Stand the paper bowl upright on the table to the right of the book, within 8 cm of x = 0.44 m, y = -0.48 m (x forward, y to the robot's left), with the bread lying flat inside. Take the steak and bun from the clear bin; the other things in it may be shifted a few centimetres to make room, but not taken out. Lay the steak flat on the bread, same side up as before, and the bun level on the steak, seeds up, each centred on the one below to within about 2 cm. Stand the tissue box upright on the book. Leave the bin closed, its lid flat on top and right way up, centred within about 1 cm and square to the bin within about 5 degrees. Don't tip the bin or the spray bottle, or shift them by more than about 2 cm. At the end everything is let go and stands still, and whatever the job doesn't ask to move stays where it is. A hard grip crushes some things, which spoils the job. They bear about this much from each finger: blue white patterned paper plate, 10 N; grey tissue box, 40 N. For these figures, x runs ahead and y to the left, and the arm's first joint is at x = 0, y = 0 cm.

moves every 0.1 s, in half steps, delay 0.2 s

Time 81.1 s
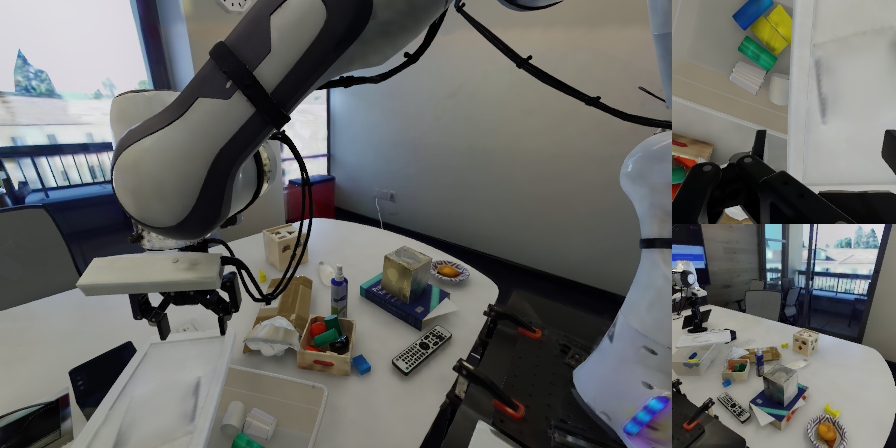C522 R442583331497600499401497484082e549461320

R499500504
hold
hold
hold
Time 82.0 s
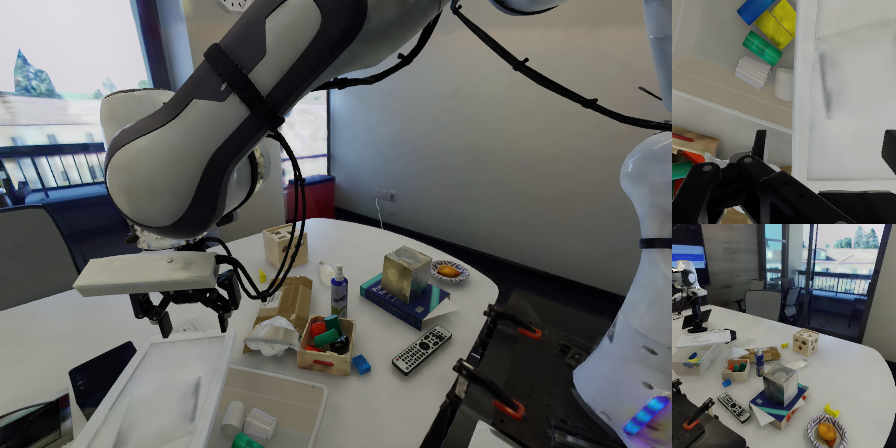C522 R442583332500600500401500486082e548462320

R502600498500500500469
R496624499500502502480
R494634499501502504489
R489632498
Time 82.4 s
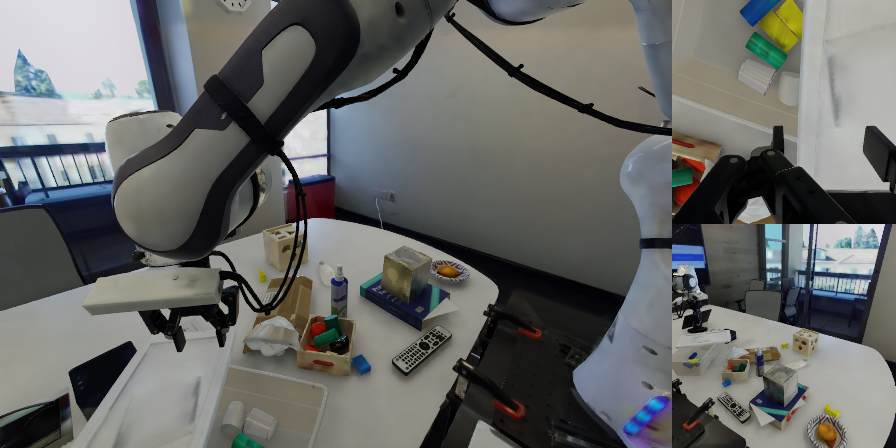C522 R443591332502600501401502485055e545465320

R487610498
R484586499
R484560499
R482544500
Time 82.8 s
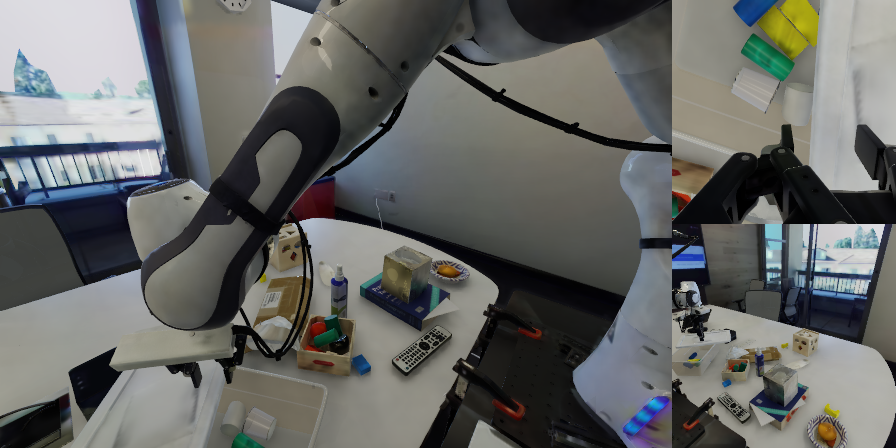C522 R444610332502600501401503486049e539474320

R484524499497502505500
R485512499497502505500
R487504498497502505500
R489500498
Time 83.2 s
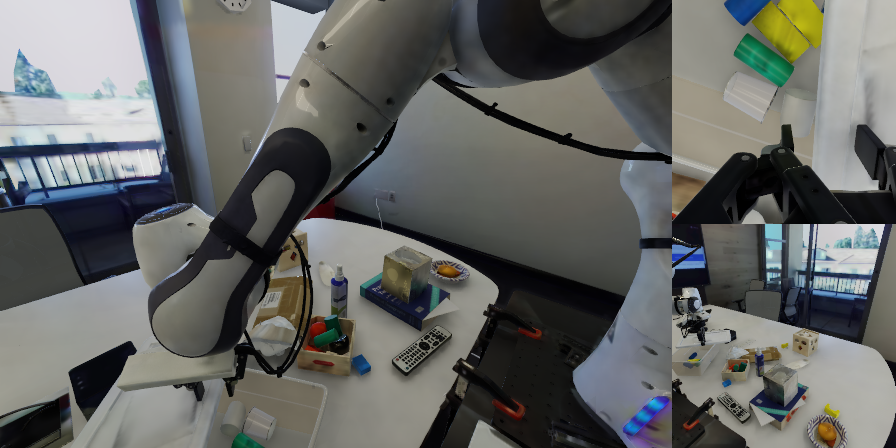C522 R444617332503600502401503486049e536479320

R491500496
R493500495
R493502497
R496502499
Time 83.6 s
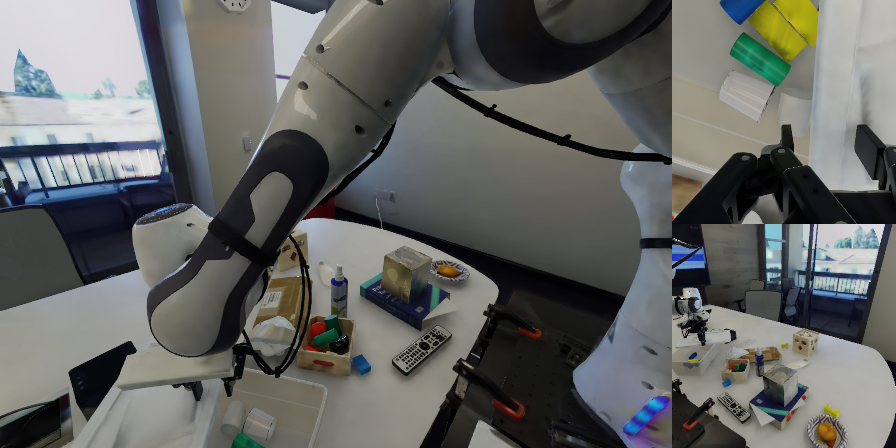C522 R443617332502600501401502486049e536480320

hold
hold
hold
R502500500500498500460
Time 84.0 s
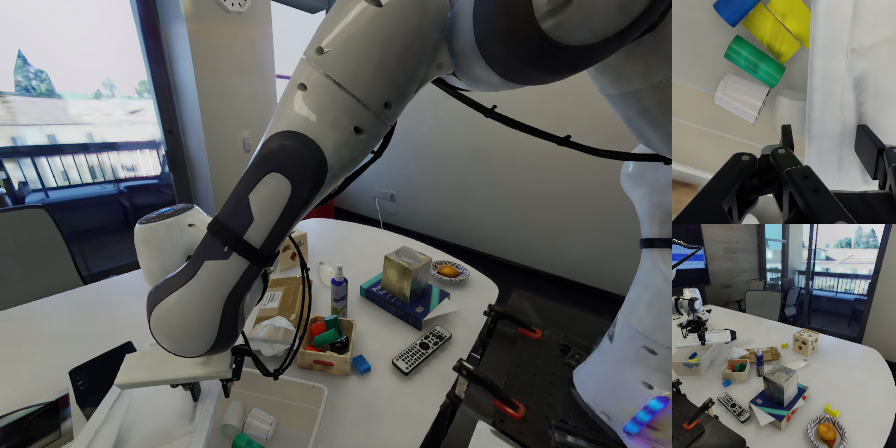C522 R442617332501600500401501487049e536480320

R502500500500498500460
R502500500500498500460
R504500499500498500471
R508502498500498498481
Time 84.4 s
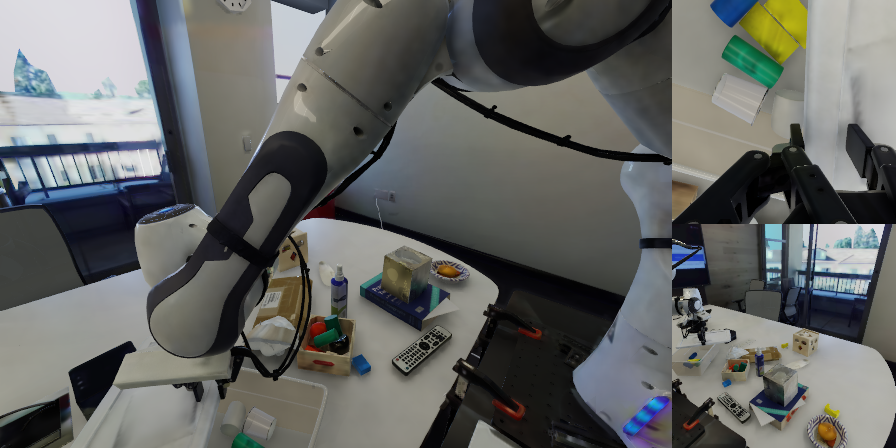C522 R441617332500600500401500487032e535480320

R508502498500498498488
R508502500500498498489
R508502500500498498490
R508502500500500498490
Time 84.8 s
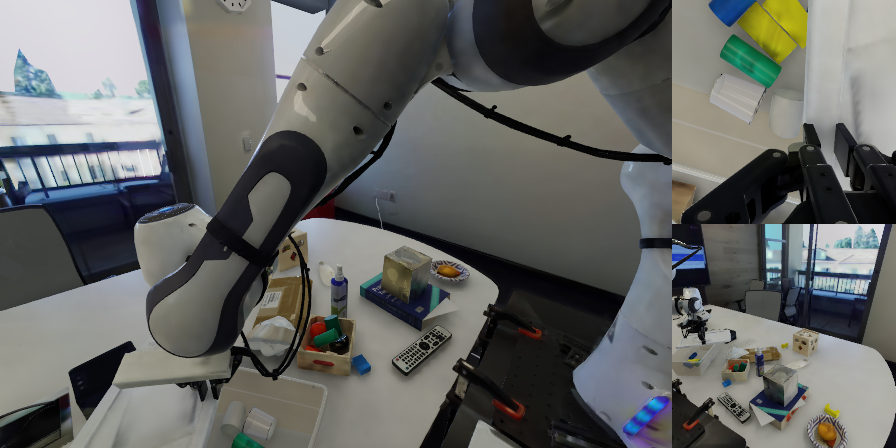C522 R441617332500600500401500487018e535480320

R508502500
R508502500
R508502498
R508502498
R508502500
R508502500
R508502498
R508502500
R508490500
R508478500
R508460500
R508442500
R508444500
R510452500
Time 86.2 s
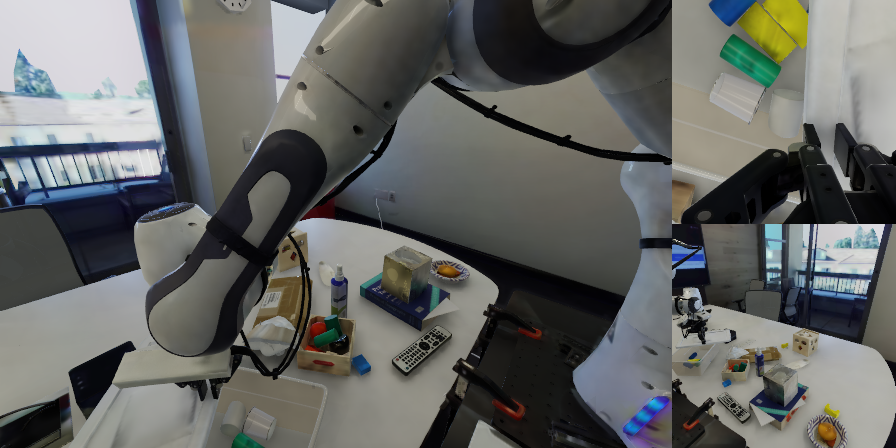C522 R441616332499600500401500486018e536480320

R512466500
R514476499
R512480500
R510480500
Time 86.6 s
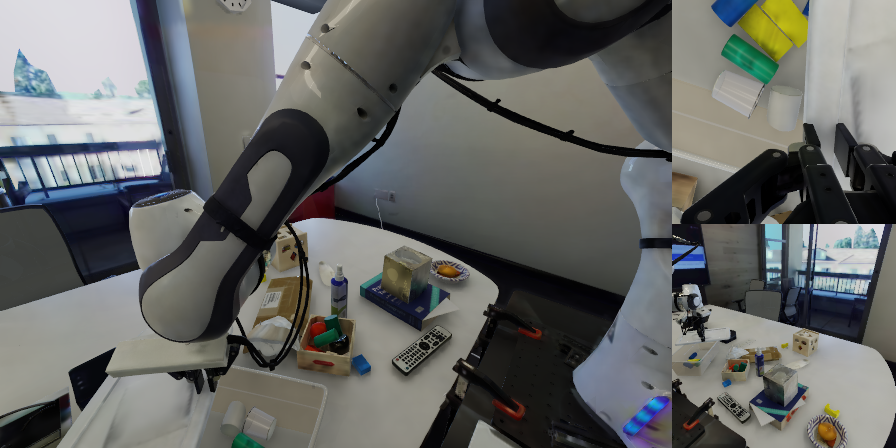C522 R441612332499600500401499486018e537477320

R508480500
R506484501
R504492501
hold
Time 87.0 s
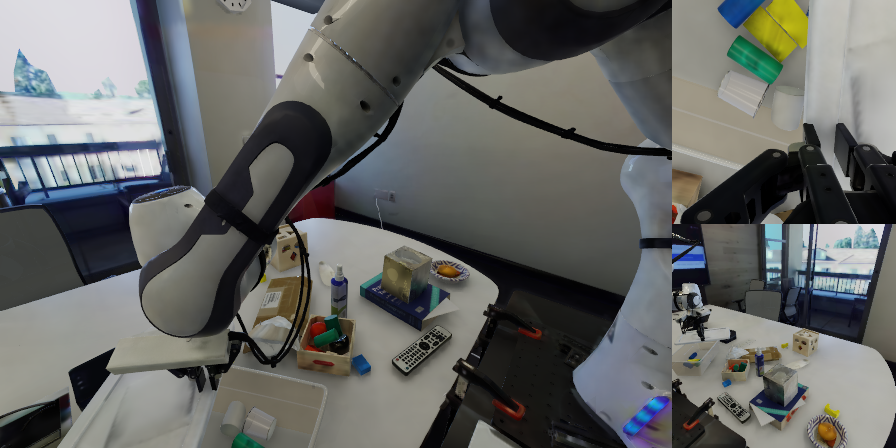C522 R442610332500600500401500487018e538476320

hold
R498504502
R496504503
R496502501
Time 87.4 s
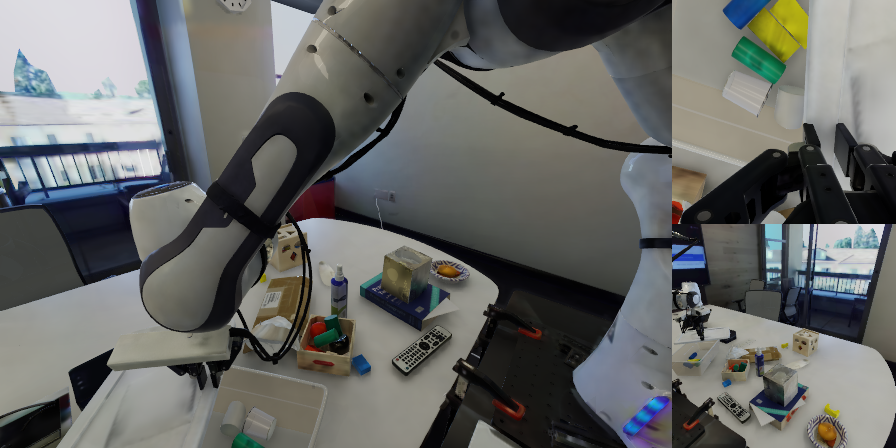C522 R443609332501600500401501487018e538475320

R496502501
R496502501
R496502501
R496502501
R496502501
R496502501
R496502501
R496502501
R496502501
R496504501
R496504501
R501502506500482500490
R509502513500466502490
R516502521500444502490
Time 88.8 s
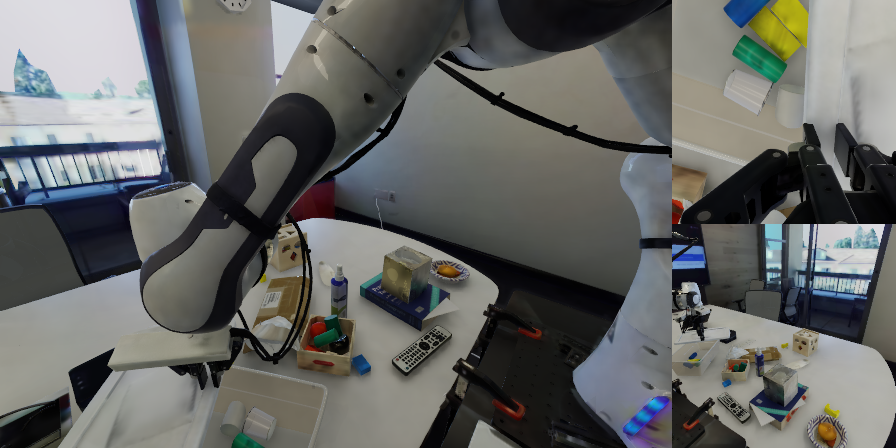C522 R443609332501600500401501487018e538475320

R524502530500430502490
R533500530498422500490
R537496529498418500490
R540490527498416500490
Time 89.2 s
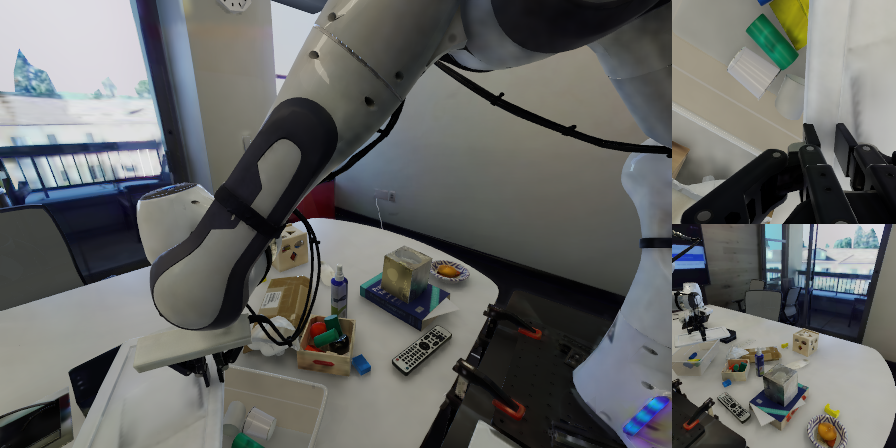C522 R444611335501600501408501461018e539475322

R542486524498416502490
R541484520498414502490
R543484520498414502490
R542494518498418502490
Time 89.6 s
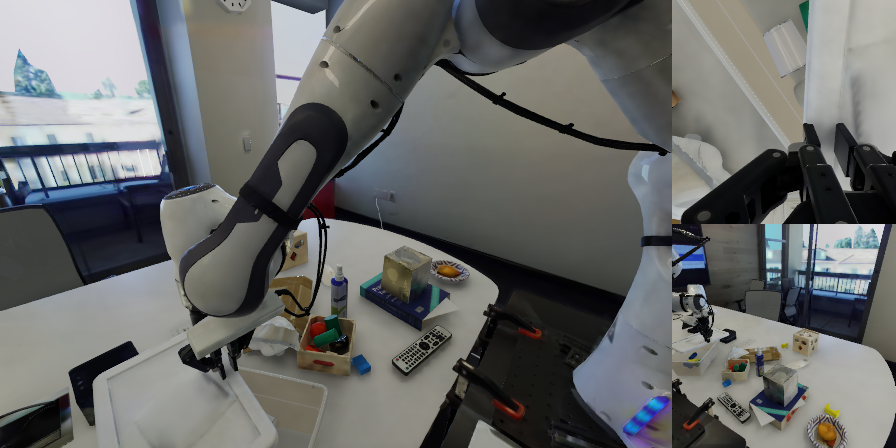C522 R448612340501600501432501427018e540474328

R540504518498422502490
R533514510498442502490
R525518503498462502490
R515520495498478502490
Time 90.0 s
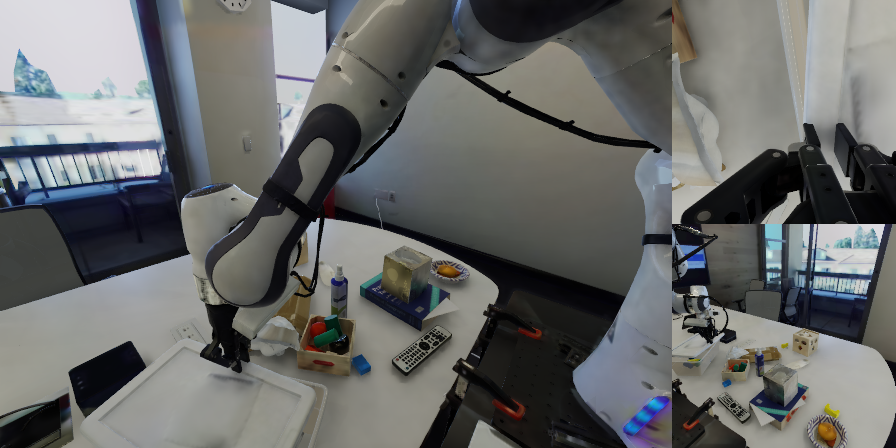C522 R452613345501600501464501407018e542473334

R506522491498486502490
R504516491499490504490
R505512493498492502490
R505506493498494502490
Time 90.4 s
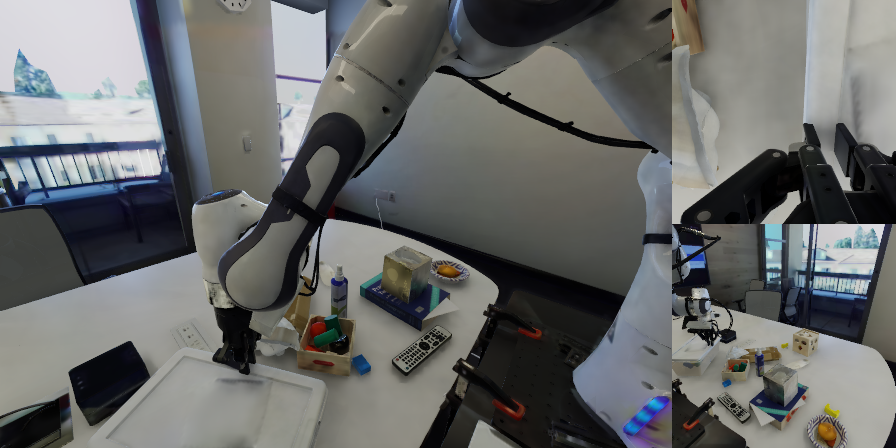C522 R454616345501600500474501403018e542473336

R505506495500494502490
R505504495500494502490
R505504495500494502490
R505504495
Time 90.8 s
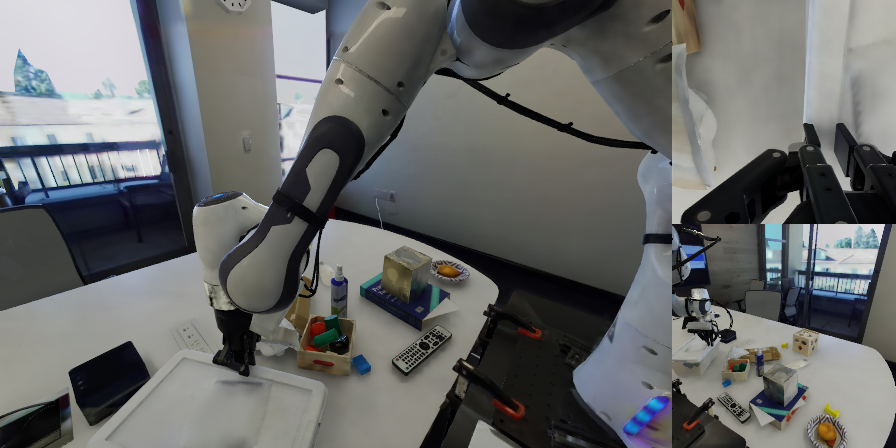C522 R454616345501600500475501403018e542474336

R505504497
R504502499
hold
hold
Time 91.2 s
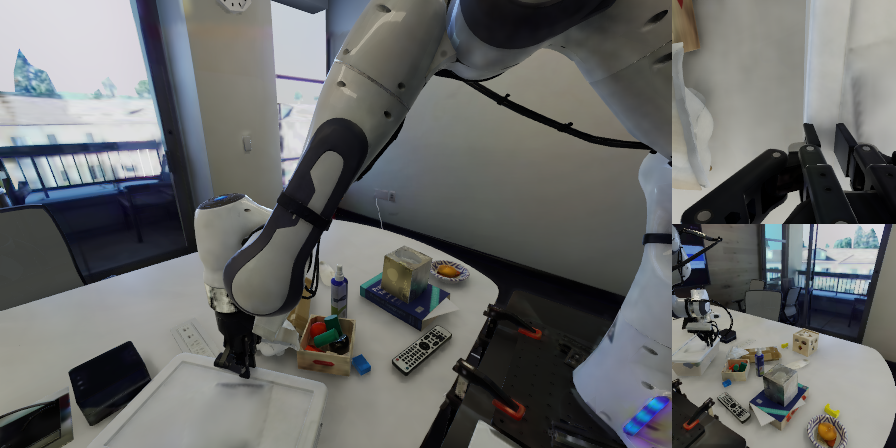C522 R454617344500600500477500403018e542474336

hold
hold
R502500500500500500522
R502500500500500500521
R502500500500500500521
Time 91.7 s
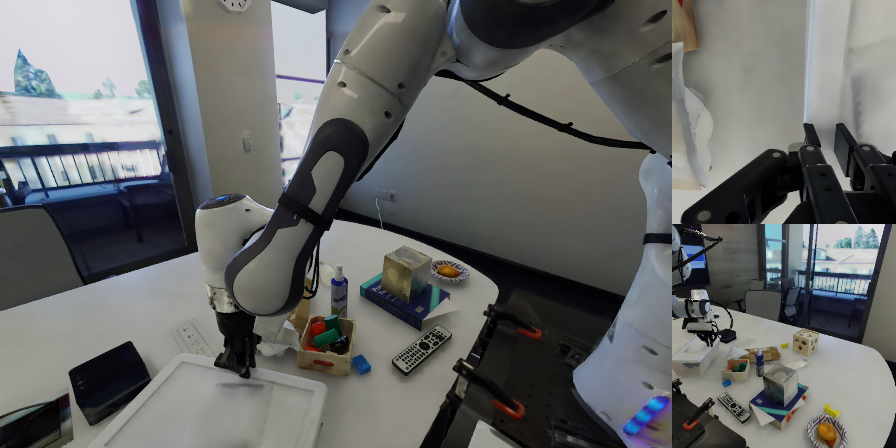C522 R454617344500600500477500403018e542474337

R502498500500500500514
hold
R496496501
R496494501
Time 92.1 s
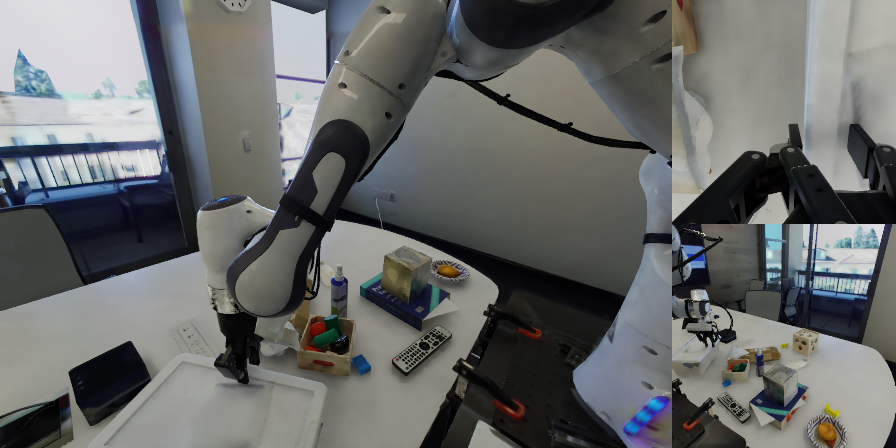C522 R455618344500600500477500403040e542474337

R496496501
R498496500
R498496500
R498496500
R498496500
R498478500
R500458500
R502434500
R508418498
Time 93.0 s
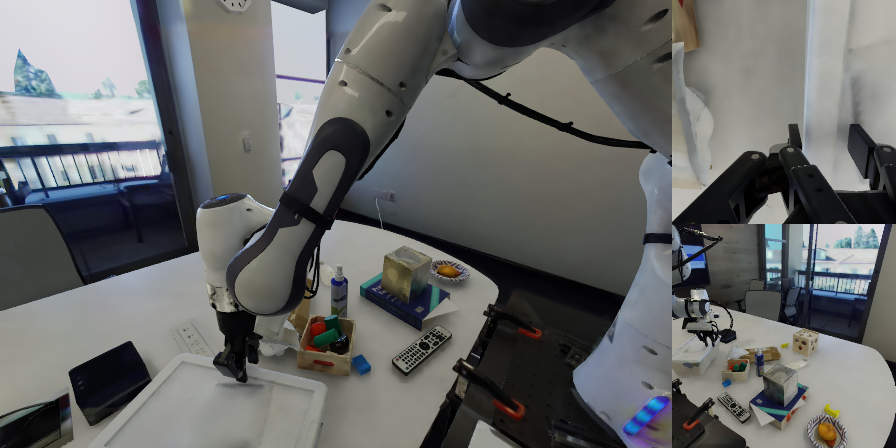C522 R454616345499600501477500403040e542473336

R515390495
R519368494497500495500
R523352493495502495500
R523342491495502495500
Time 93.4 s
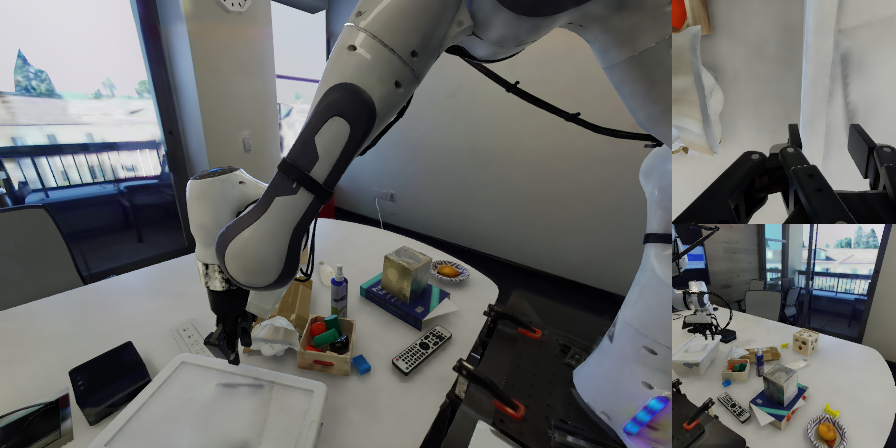C522 R452604345498600502478501403040e546467335

R525390491495502495500
R525440491495500495500
R524484489495500495500
R520508490495502495500
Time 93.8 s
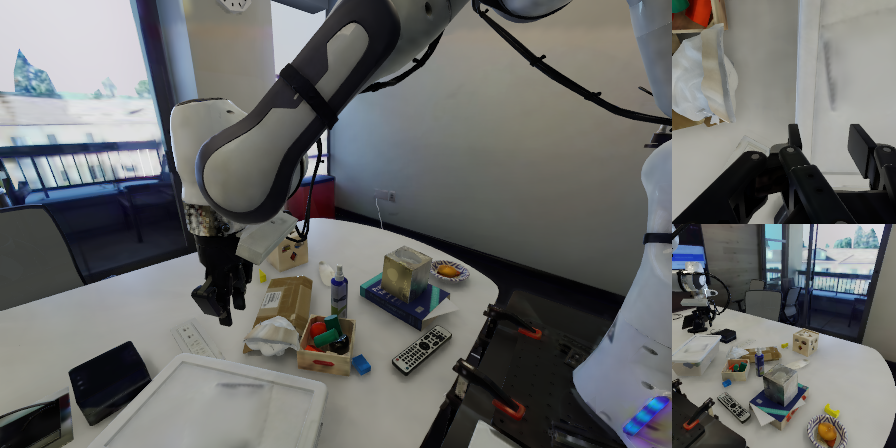C522 R452582346498600502478502403040e555457333

R516512491495502495500
R513508491
R507504495
R503502495
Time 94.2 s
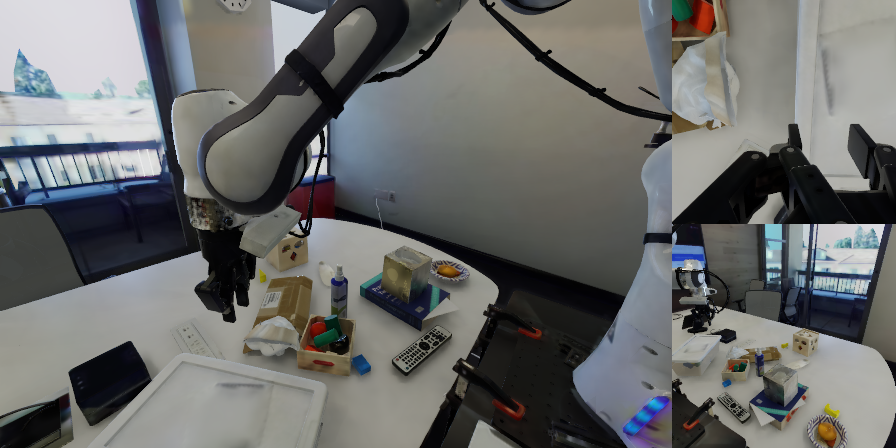C522 R454582345499600501478501403040e556455333

hold
hold
hold
hold
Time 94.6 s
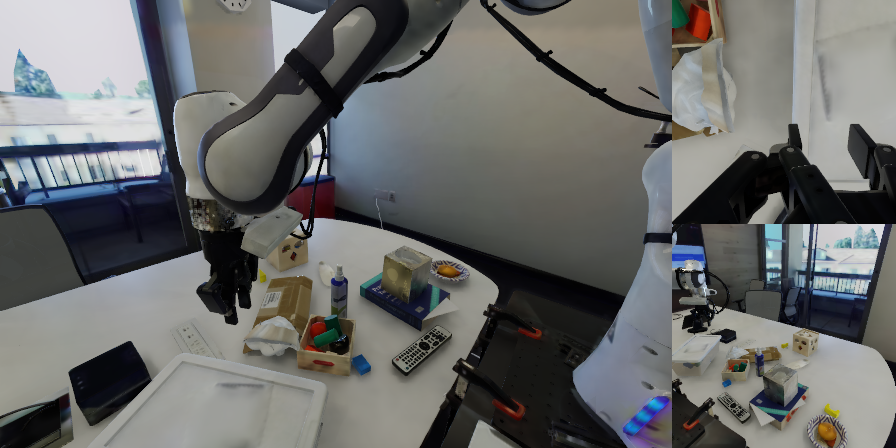C522 R455582344500600500477500403040e556455333

hold
hold
hold
hold
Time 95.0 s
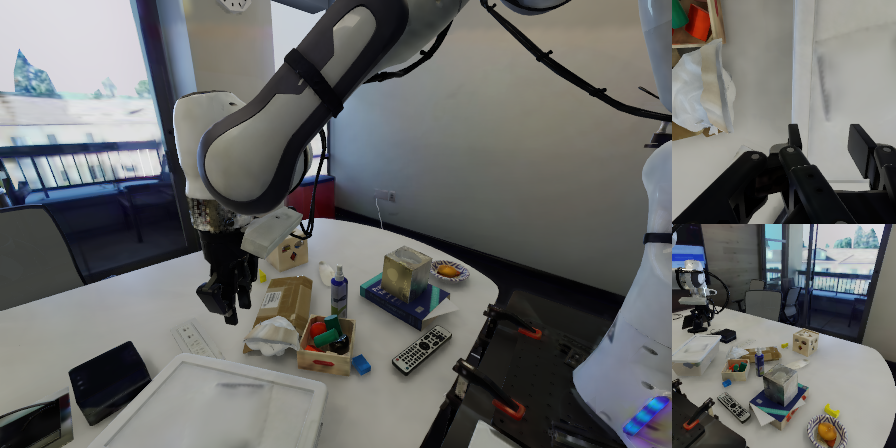C522 R455582344500600500477500403040e556455333

hold
hold
hold
hold
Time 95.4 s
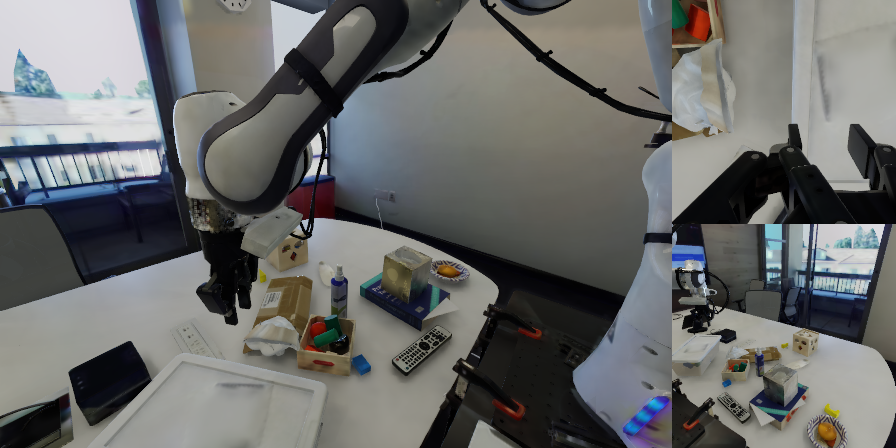C522 R455582344500600500477500403040e556455333

hold
hold
hold
hold
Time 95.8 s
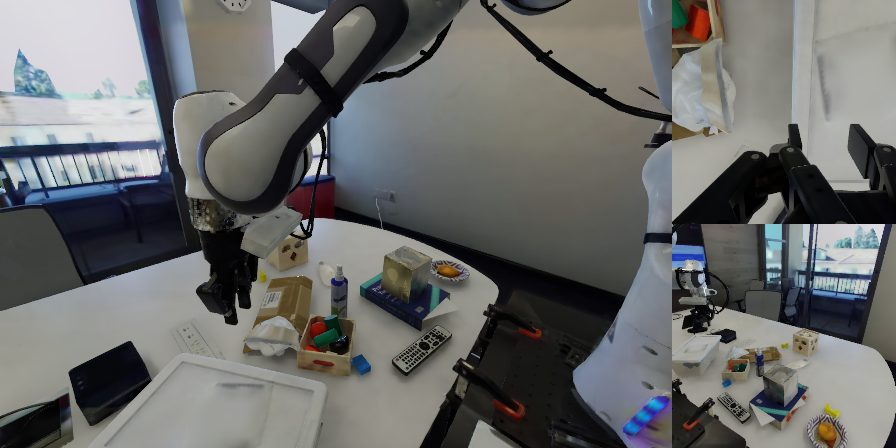C522 R455582344500600500477500403040e556455333

done
